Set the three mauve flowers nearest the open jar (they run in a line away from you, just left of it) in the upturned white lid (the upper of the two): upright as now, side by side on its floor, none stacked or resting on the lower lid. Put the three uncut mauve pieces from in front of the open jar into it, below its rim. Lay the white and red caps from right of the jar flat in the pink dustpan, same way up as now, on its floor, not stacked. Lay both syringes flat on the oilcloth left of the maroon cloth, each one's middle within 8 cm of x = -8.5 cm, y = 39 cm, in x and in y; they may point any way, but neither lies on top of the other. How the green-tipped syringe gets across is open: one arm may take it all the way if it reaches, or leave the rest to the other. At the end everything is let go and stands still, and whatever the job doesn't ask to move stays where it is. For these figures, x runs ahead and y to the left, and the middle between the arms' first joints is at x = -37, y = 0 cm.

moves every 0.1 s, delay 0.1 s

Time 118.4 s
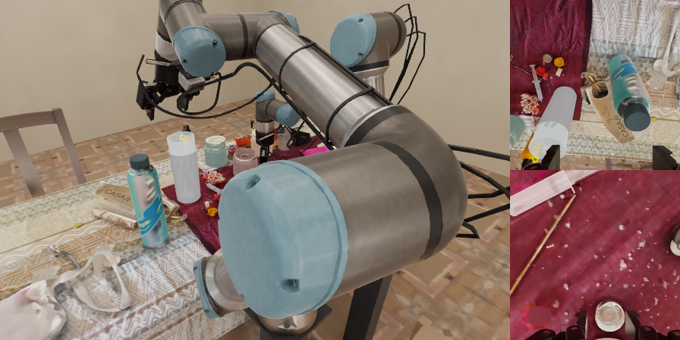C531 R509667532500600500485500401041 L444570432470588537426502433087

R498503498
R499502499
R500502499
hold
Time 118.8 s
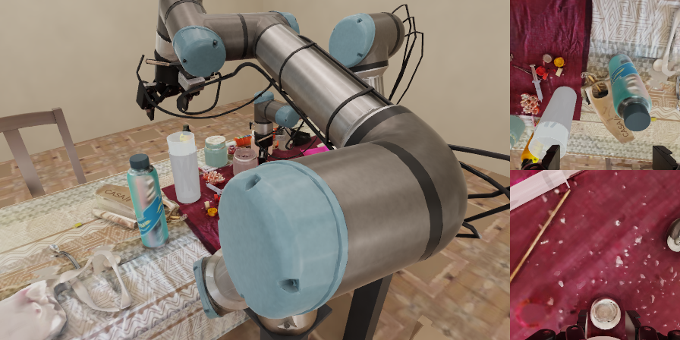C531 R508668531500600500485500401041 L444570432470588537426502433087

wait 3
R501502500
R500503500
R500504500
R500505500
R501505500
R501505500
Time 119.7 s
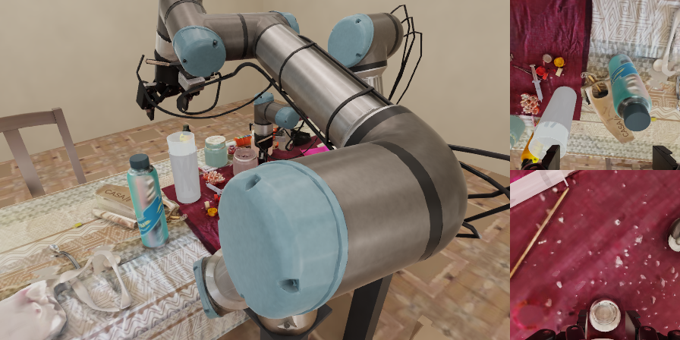C531 R508669531501600500485500401041 L444570432470588537426502433087

R501504500
R500504500
R500504500
R500504500
